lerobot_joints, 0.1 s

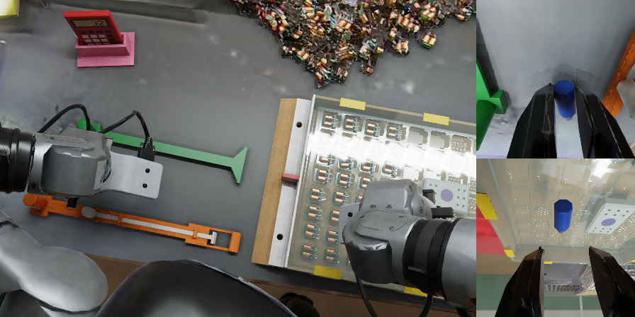R joints -111 -38 118 -29 31 74 43, 261 -172 92, 21 -49 -84, 91 42 -2, 35. L joints -44 92 -68 -47 -38 76 -19, 123 261 20, -4 18 -98, -94 -34 -2, 16. Camera 100 17 724, 20 11 -97, 47 -88 0
{"right_j1.pos": -111.0, "right_j2.pos": -38.0, "right_j3.pos": 117.7, "right_j4.pos": -28.6, "right_j5.pos": 31.0, "right_j6.pos": 73.5, "right_j7.pos": 43.3, "right_grip.pos": 44, "left_j1.pos": -44.1, "left_j2.pos": 92.3, "left_j3.pos": -68.2, "left_j4.pos": -47.2, "left_j5.pos": -38.2, "left_j6.pos": 75.7, "left_j7.pos": -18.7, "left_grip.pos": 19}

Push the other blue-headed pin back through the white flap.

{"right_j1.pos": -111.0, "right_j2.pos": -37.6, "right_j3.pos": 118.3, "right_j4.pos": -27.8, "right_j5.pos": 30.7, "right_j6.pos": 73.4, "right_j7.pos": 43.4, "right_grip.pos": 46, "left_j1.pos": -43.6, "left_j2.pos": 92.5, "left_j3.pos": -69.2, "left_j4.pos": -46.9, "left_j5.pos": -37.9, "left_j6.pos": 75.8, "left_j7.pos": -19.6, "left_grip.pos": 0}
